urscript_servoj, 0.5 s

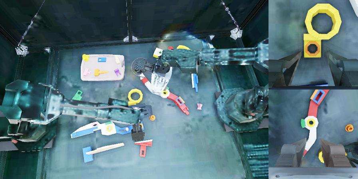R joints -19 10 12 0 70 6, 118 -113 106, -1 -5 -100, -91 42 -1, 31. L joints -3 30 3 22 60 70, 42 18 19, 34 1 -94, 6 -100 2, 55. Camera -168 27 795, 37 -3 -93, -9 -100 -1
servoj([-0.3355, 0.1678, 0.2146, -0.0021, 1.2215, 0.1061]) # right
rq_move(110) # right
servoj([-0.0589, 0.5273, 0.0579, 0.3925, 1.0550, 1.2135]) # left
rq_move(0) # left

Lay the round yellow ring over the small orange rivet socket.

servoj([-0.3425, 0.1501, 0.1947, 0.0019, 1.2233, 0.1065]) # right
rq_move(109) # right
servoj([-0.0592, 0.5295, 0.0695, 0.3925, 1.0537, 1.2146]) # left
